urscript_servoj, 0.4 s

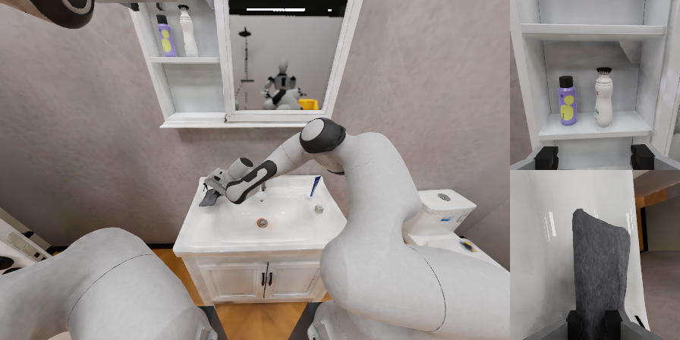R joints -10 66 45 -105 -43 175 -75, 543 215 33, 12 61 -79, 13 77 62, 16. L joints -35 -48 31 -127 42 157 25, 461 281 745, 96 -5 -26, -5 -100 1, 55. Camera -98 25 612, 83 -3 -55, -3 -100 0
servoj([-0.1747, 1.1443, 0.7786, -1.8254, -0.7510, 3.0494, -1.3165]) # right
rq_move(204) # right
servoj([-0.6127, -0.8443, 0.5331, -2.2095, 0.7318, 2.7364, 0.4335]) # left
rq_move(74) # left

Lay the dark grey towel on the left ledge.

servoj([-0.1222, 1.2503, 0.7463, -1.7100, -0.7639, 3.0634, -1.3509]) # right
rq_move(255) # right
rq_move(72) # left
